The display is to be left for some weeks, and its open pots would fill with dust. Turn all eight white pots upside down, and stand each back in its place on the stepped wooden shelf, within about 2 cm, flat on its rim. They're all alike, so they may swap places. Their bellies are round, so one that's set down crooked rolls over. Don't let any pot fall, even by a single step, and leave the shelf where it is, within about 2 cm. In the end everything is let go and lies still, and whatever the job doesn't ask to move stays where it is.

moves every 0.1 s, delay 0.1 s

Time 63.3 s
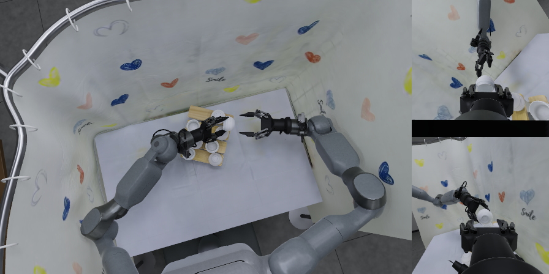C579 R533821331400507506507514599075e628761254 L523823332585535540499577436061e407802231

R479503502
R470502499 L500500500500500500490
R469501499
R476500499500499501494 L500500500500500500504
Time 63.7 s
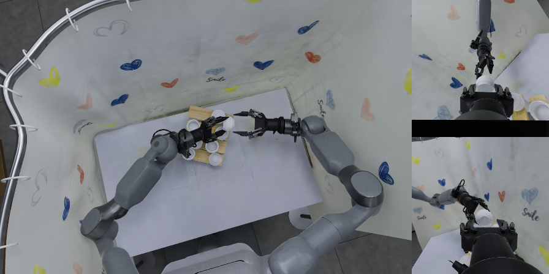C579 R526822332401507507508515599075e626762256 L523823332585535540499577436061e407802231

R484499499500499501494
R492499499500499500493 L500500500500500500490
R496500499
R498499500501500500484 L500500500500500500504
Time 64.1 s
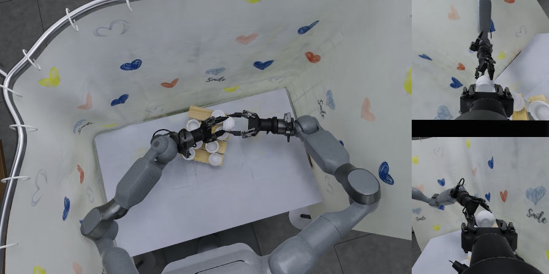C579 R520823331400507506507515599069e625763258 L523823332585535540499577436061e407802231

R498499500501500501485
R498498500500499501490 L500500500500500500490
R499499500500500500493
R499499500500500500493 L500501500500500500516
